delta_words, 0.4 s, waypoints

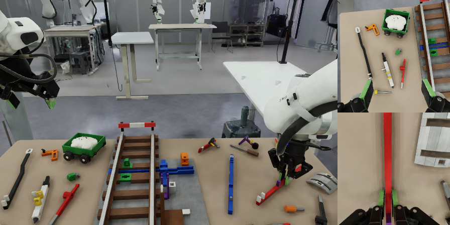R 369 541 630, 0 100 -1, 62 -1 -79, 10. L -333 248 563, 1 89 45, 100 0 -2, 82. Camera 557, 0 43 90, 100 1 0

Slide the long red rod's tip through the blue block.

R left 14 up 35 near 4 ccw 2 close 10 L tipaway 0 close 1
